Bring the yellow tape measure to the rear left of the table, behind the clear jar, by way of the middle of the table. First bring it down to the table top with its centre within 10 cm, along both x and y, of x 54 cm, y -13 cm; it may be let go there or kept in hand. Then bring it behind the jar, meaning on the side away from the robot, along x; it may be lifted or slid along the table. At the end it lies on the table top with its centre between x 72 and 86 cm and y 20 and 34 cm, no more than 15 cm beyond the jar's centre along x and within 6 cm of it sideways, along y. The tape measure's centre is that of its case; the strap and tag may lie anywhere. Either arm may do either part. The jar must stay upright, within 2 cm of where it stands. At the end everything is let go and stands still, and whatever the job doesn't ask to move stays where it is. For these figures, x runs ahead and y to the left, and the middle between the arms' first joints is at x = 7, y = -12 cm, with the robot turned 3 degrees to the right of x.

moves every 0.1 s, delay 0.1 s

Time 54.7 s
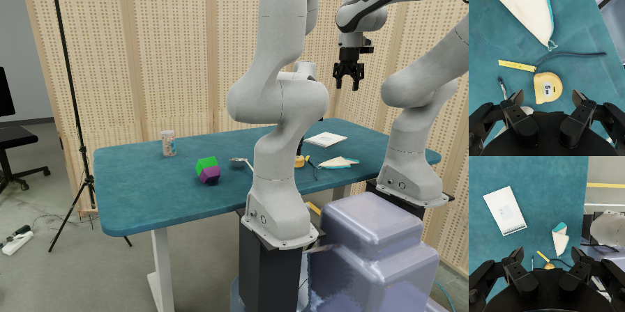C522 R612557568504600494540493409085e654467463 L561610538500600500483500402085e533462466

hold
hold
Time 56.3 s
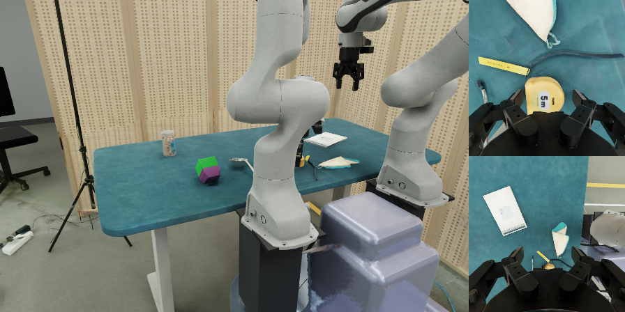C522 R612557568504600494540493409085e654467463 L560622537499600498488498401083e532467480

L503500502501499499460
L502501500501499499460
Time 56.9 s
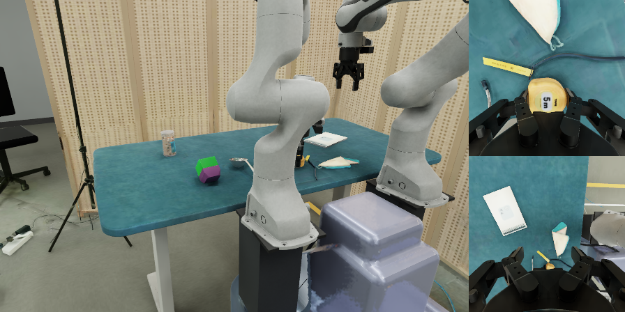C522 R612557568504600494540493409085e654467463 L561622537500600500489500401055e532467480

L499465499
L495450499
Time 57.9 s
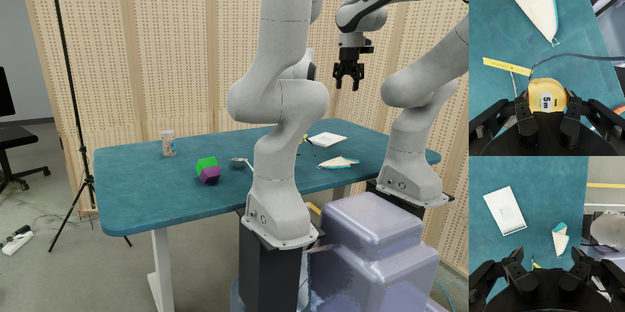C522 R612557568504600494540493409085e654467463 L557599539499600502490501400055e534460453

L494494491
L495494492
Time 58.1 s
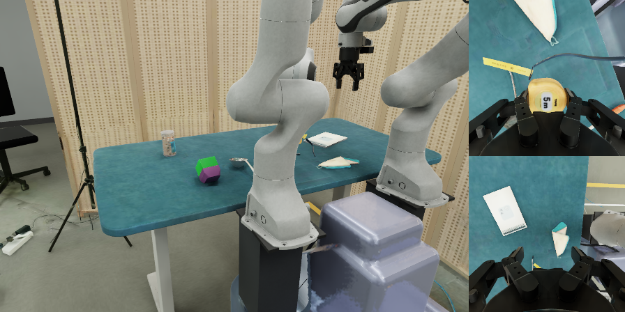C522 R612557568504600494540493409085e654467463 L557599538499600501490501400055e534460452

L495493494
L496494496
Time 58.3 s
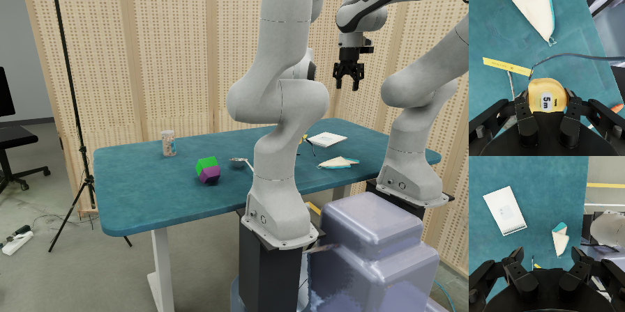C522 R612557568504600494540493409085e654467463 L556599537500600500490500400055e534460451

L497496497
L499498499
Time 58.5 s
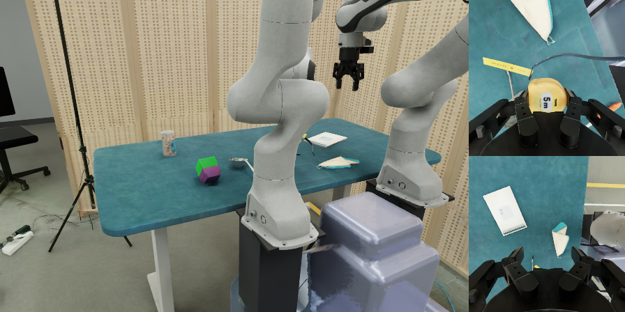C522 R612557568504600494540493409085e654467463 L555597536500600500489500401055e534460449

hold
L502502500
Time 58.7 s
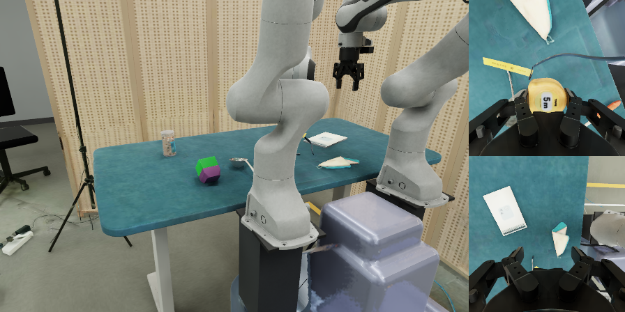C522 R612557568504600494540493409085e654467463 L555597536500600500489500401055e534460448

L502502500
L502502501
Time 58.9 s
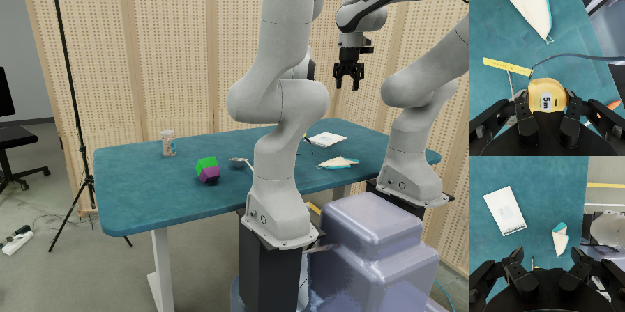C522 R612557568504600494540493409085e654467463 L555597536500600500489500401055e534460448

L501502501
L501502501
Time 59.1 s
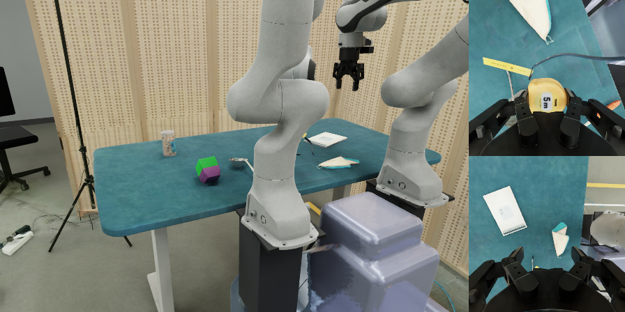C522 R612557568504600494540493409085e654467463 L555597536500600500489500401055e534460448

L501502501
L501502501
L501502501
L490498505500494499490
L478494509500488499490
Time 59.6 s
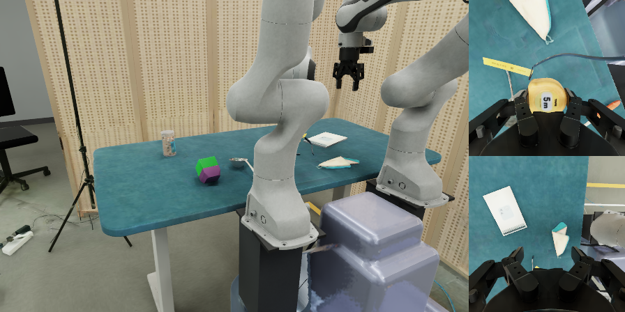C522 R612557568504600494540493409085e654467463 L555597536500600500489500401055e534460448

L465490514500480500490
L458486517500475500490
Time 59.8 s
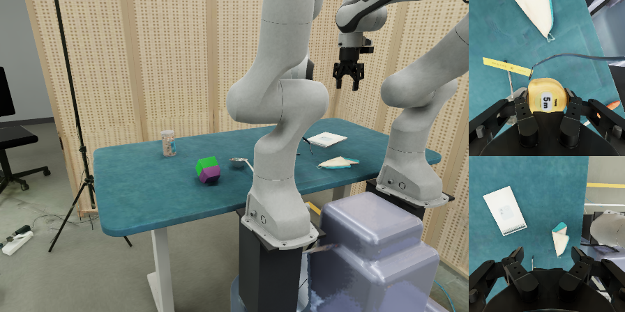C522 R612557568504600494540493409085e654467463 L552597537501600500494500400055e534460448

L455483520500472500490
L455481521500472501490
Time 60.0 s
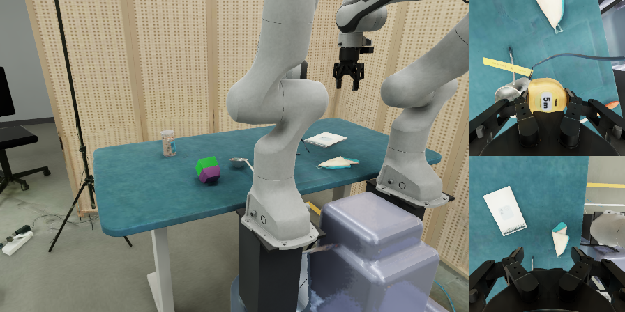C522 R612557568504600494540493409085e654467463 L546596539501600500506500400055e533460449

L457480523500472501490
L458481525500472502490
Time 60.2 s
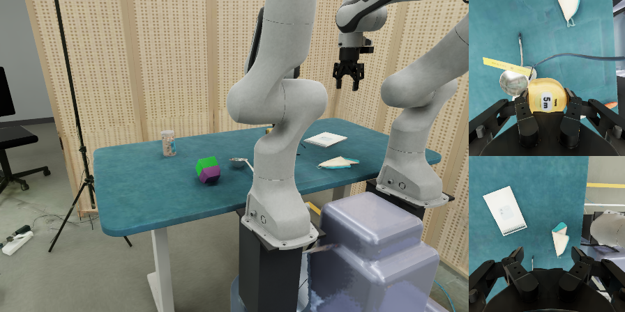C522 R612557568504600494540493409085e654467463 L539594542502600500520500402055e533460449

L459483529500472502490
L460485532499472503490
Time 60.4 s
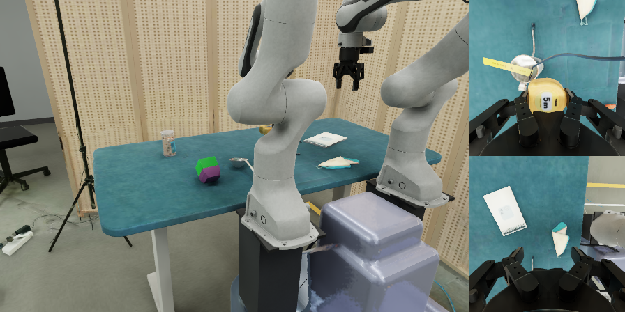C522 R612557568504600494540493409085e654467463 L533592545502600501534500406055e532460450

L463489536499472502490
L465492540498472502490
